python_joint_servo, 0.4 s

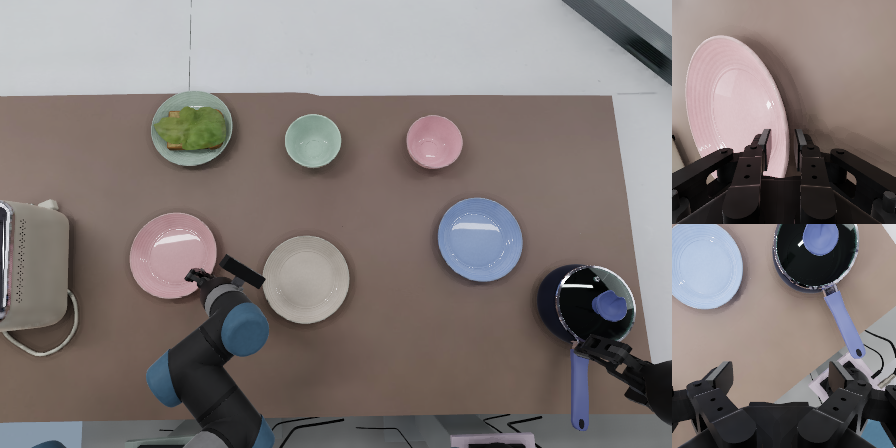R joints -203 -115 97 -74 -89 19, 329 -401 311, 2 0 -100, -66 -75 -2, 85. L joints -229 -73 128 -134 -54 -20, 477 287 34, 33 52 -79, -44 -66 -61, 22. Camera 444 3 869, 18 -1 -98, 0 -100 1
right.servo_j([-3.541, -2.002, 1.696, -1.286, -1.561, 0.326])
right.gripper.move(0.085)
left.servo_j([-3.998, -1.265, 2.239, -2.336, -0.941, -0.341])
left.gripper.move(0.022)

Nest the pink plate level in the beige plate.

left.servo_j([-3.990, -1.254, 2.239, -2.353, -0.940, -0.331])
